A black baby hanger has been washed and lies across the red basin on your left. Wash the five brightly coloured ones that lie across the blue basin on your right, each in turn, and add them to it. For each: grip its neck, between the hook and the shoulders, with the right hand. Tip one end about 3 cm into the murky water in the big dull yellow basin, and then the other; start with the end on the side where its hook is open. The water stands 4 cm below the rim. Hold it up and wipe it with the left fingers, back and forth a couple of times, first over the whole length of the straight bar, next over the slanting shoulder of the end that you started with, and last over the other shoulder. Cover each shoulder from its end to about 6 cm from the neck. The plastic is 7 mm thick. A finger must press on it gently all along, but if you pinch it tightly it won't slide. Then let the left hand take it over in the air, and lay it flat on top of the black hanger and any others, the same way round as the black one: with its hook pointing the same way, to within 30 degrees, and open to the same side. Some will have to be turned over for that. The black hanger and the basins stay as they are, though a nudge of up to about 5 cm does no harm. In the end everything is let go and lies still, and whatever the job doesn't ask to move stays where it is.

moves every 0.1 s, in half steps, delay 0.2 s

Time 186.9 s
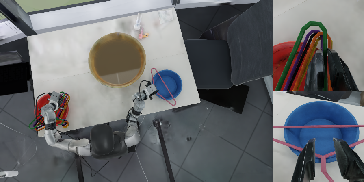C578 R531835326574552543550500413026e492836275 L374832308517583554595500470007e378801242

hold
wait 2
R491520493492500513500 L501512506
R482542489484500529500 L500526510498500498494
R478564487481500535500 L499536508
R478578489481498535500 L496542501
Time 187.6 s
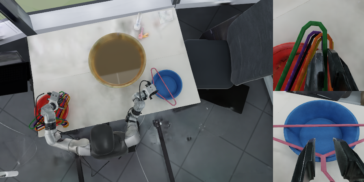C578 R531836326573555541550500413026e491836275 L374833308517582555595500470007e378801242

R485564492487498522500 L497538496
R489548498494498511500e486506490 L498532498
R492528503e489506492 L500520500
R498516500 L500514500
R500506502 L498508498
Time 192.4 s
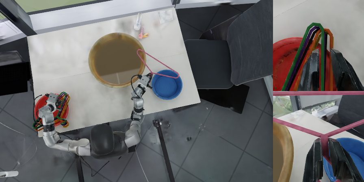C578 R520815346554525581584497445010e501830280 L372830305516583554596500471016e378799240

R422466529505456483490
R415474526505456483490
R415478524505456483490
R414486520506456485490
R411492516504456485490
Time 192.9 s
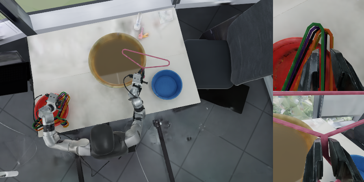C578 R505809351530515594595485472010e505828281 L372830305516583554596500471016e378799240

R443494509503472491490
R442498507501472492490
R436496506503468491490
R452494506503476495490
R446496503501472494490
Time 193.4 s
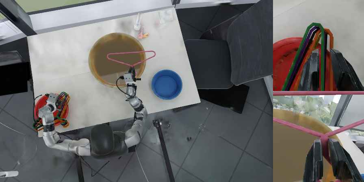C578 R489809353503512599597474500010e508826281 L372830305516583554596500471016e378799240

R438494502503468491490
R456490503503476495490
R451492500503474495490
R445490499505470493490
R460488500516474449490
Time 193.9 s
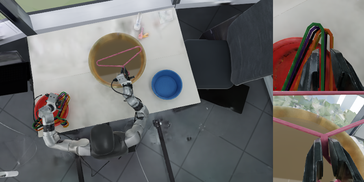C578 R476811353481513597591466523010e510823282 L372830305516583554596500471016e378799240

R486486502530482410490
R503488504540488384490
R498492500542488380490
R496492501529492425490
R503486504517498467490
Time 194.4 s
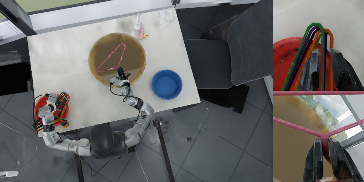C578 R471810353471514595553420528010e516813284 L372830305516583554596500471016e378799240

R500484502508500497490
R505472505509502505490
R507466507494508552490
R507466507481514594490
R507472505467516627490
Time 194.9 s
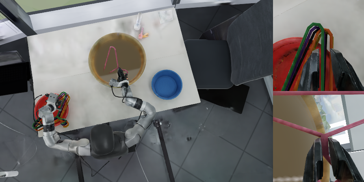C578 R470812353470515594531408524010e517809285 L372830305516583554596500471016e378799240

R518468509464520631490
R520472509462520632490
R522478509462518632490
R523484506460518630490
R517492503460514630490
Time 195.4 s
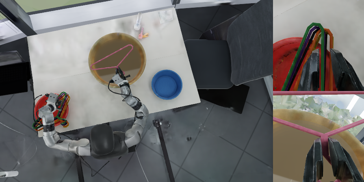C578 R467811353469513594590474534010e507824283 L372830305516583554596500471016e378799240

R512490502460514630490
R512490502462514628490
R506492499462512630490
R508494499462512630490
R502494498477506585490
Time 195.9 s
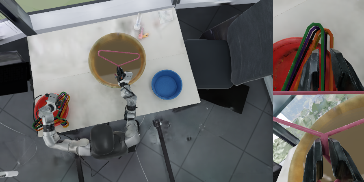C578 R468809353470513594572568514010e488831279 L372830305516583554596500471016e378799240

R500492498492500540490
R493490497501496508490
R481488495503492504490
R481488495517488457490
R479486495531484412490
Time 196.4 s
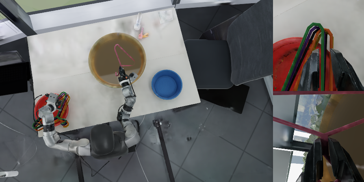C578 R471809354471513595534594497010e480830278 L372830305516583554596500471016e378799240

R483492497539484378490 L513482520512500502500
R477496494539482374490 L529464540523500504500
R479500493525486417490 L528466536521500503500
R481500495525488417490 L532464537523502502500
R487500496529488404490 L533458543525502504500
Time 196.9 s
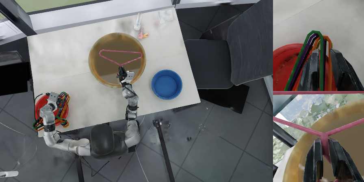C578 R471808354471512595584551519010e493830280 L375827308515579559596503471016e378800241

R493500497537488379490 L545446552531504505500
R493502497539486374490 L543444552533502507500
R471488496540490409490 L544446548533502507500
R448470494540490447490 L544444546533502507500
R436456492540490471490 L541442542533502507500
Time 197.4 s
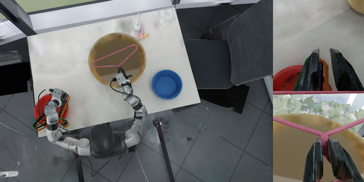C578 R471810354471513595590470532010e507824283 L382817318514566574595512471016e379803246

R442452493541492475490 L543444540533502507500
R446452492543492477490 L544442537533500507500
R450454492543494477490 L544440536534498509500
R452454489543492477490 L543442532534498509500
R453456487543492477490 L541442530534496509500
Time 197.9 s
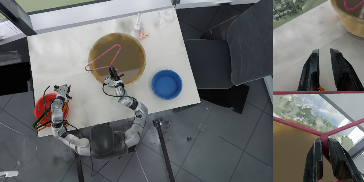C578 R457804352462496593574438527010e507820286 L392805327513547587594523474016e383807253

R455458485543492479490 L545442527534496509500
R459456486543494479490 L544442523534496509500e520506525
R461456484543492479490 L544444519533496507500e518506522
R461458482541492479490 L553448518533500505500
R478466489530496487490 L542464512523502502500
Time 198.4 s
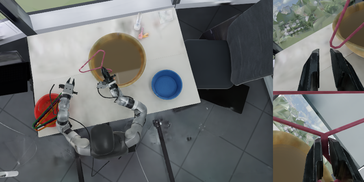C578 R445798349451478584558420513010e505817288 L401793333507525596593533484016e388810260

R484466490527498490490 L538470508521500503500
R484468490527496492490 L532468507521498505500
R484464490529496491490 L533466507523498504500
R493468495522498497490 L523474504517498503500
R495470497518500497490 L523480502514500502500
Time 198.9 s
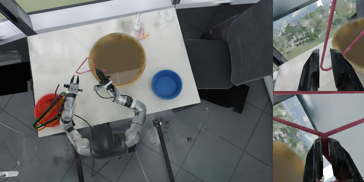C578 R438795345442469575546411499010e503814290 L409787335506509599593537491016e391812263

R497470496516500497490 L521480503514500502500
R497470496518500497490 L523480502514500502500
R497470496516498499490 L521482503512500502500
R498472498516500499490 L520484501511500502500
R498470498516500499490 L522482501512500502500
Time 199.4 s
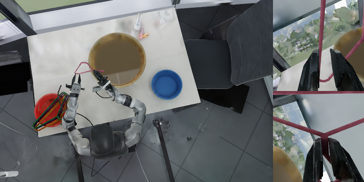C578 R434793344437466570540409492010e503812290 L412783336505500600592538495016e393813265

R502470500514500500490 L520484501511502502500
R504472499511500502490 L516488499508502501500
R507474503507502505490 L512492500
R509476505507504505490 L510494498
R509474507505504505490 L508494499
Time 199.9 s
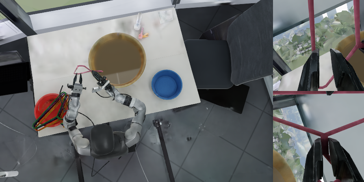C578 R433792343433464565537408487010e502811291 L414781336505495600592539497016e395814265

R509474505505504507490 L508494499
R511474504505504507490 L506496501
R509480505505504505490 L506496501
R504486501 L504498499
R502492502
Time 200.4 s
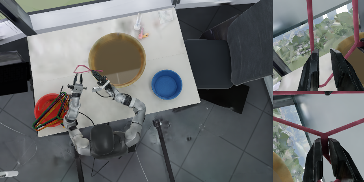C578 R433790343435462566538409485010e502811291 L415780336505494600592539497016e395814266

R502496500
hold
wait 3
L510460496506498501500
L519418491512498500500
L526394488514498500500
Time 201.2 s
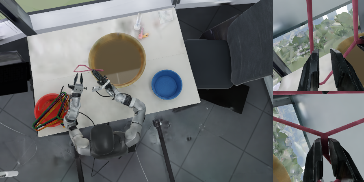C578 R434789343436461566539409484010e502811291 L415779336505493600592539498016e396812267

L523398490512496496500
L521400491512496496500
L521402493510496496500
L510434525506496499500
L501468559
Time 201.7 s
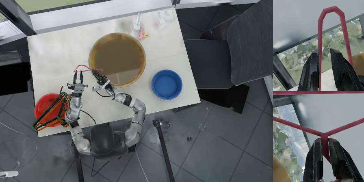C578 R434789343436461566539409484010e502811291 L422754332504479598592538505016e401799274

L484492553
L474488524
L471516509496498501500
L463544510496496499500
L457566513494494499500
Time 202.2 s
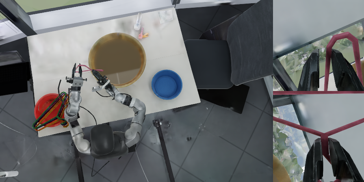C578 R434789343435461566538409484010e502811291 L421748339504479598592538505016e403793275

L459568511494494499500
L465560510496494499500
L465560510496494499500
L463562510496494499500
L465556508496494501500
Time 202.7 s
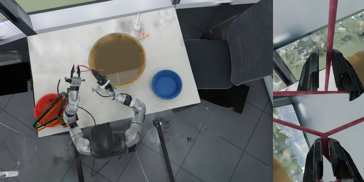C578 R434789343435461565539409484010e502811291 L414764343501486599592538505017e399802272

L465558510496494501500
L463560510496494501500
L463562510496494501500
L461562512496494501500
L461564512494494501500
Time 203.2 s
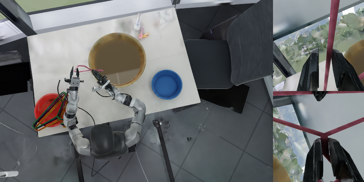C578 R434789343435461565539409484010e502811291 L408779345498491600593537505017e396811267

L461562512494494501500
L459564513494494501500
L457566513494496501500
L459564513494496501500
L459564513494494501500
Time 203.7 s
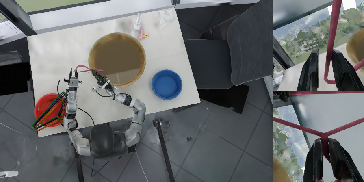C578 R433789343435461565539409484010e502811291 L401795348496497600593537505017e395818263

L457566513494494501500
L478516501498496500500
L503462491504498501500
L523418482509500503500
L539384478514504500500
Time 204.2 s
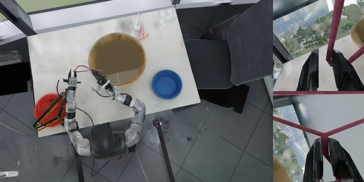C578 R433789343435461565539409484010e502811291 L396806350494501600593537505017e395820261

R498504500 L545372475516504499500
R498504500 L545376475516504499500
L545380475514504500500
L545380475514504500500
L545382475514504500500
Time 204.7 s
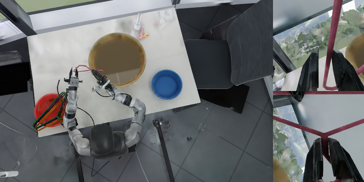C578 R434789343435460565539410483010e502811291 L406784346497493600592538505017e395813266

L543386475514504500500
L541384475514504498500
L537386478512502498500
L529402481508502499500
L524418486508500499500
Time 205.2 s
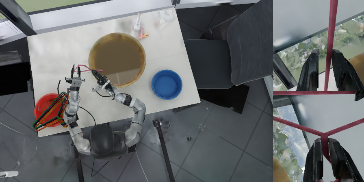C578 R433789343435460565539409484010e502811291 L417757341502481598592539505017e400800273

L498478498502498500500
L475532508496496499500
L472532504
R500490498 L470542505496496499500
R500490498 L469552507496494499500
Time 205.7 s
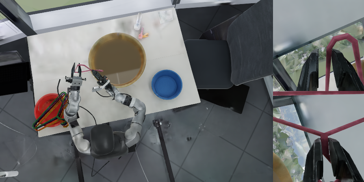C578 R433790343435462566537409485010e502811291 L420750340503480598592538505017e402793274

R500490498 L461568512494494499500
R500492498 L463566510496494499500
R498494498 L463564510496494499500
R498496498 L463564510496494499500
L463560510496496501500
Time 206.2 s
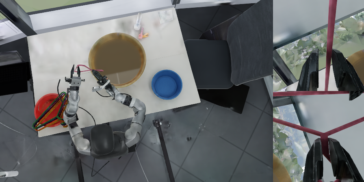C578 R434789343436461566538409484010e502811291 L414765343501486599592538505017e398803272

L463560510496496501500
L463560510496496501500e493540479
L461568512494494501500e497540480
L461568512494494499500
L463562512496494501500
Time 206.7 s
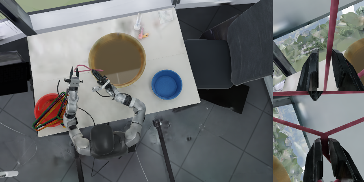C578 R434789343436461566539409484010e502811291 L407781345498492600592538505017e396812267

L461564512496494499500
L460568514494494501500
L460568514494496501500
L460570514494496501500
L459572513494494499500
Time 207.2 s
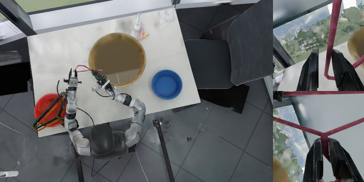C578 R433789343435461565539409484010e502811291 L400797348495497600593537506017e395819263

L469548509496494501500
L494492499502498502500
L506454489502498502500
L523416482506500501500
L539388478514504500500
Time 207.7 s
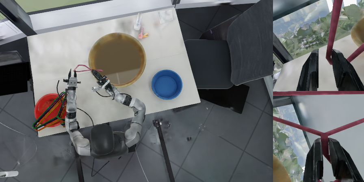C578 R433789343435461565539409484010e502811291 L396806350494500600592538506017e396821261

R500504500 L545376477516504499500
R500504500 L545380475514504500500
L545382475514504500500
R498504500 L545386475514504500500
L543386475514504500500
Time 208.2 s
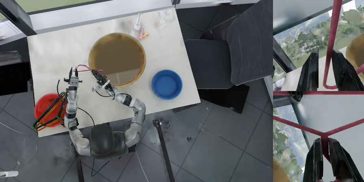C578 R434788343435460565539409483010e502811291 L405784346497493600592538506017e396814266

L543384475514504500500
L541388477512504500500
L539390478512504498500
L530406483508502499500
L526416486508502499500
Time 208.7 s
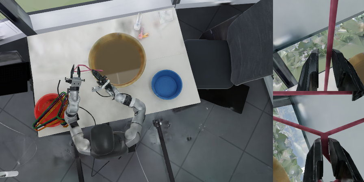C578 R433788343435460565539409484010e502811291 L416758341502482598592539506017e401801273

L521462491
L519496493
L510528472500498502500
R497496496 L498544452499500504500
R497494494 L493546442
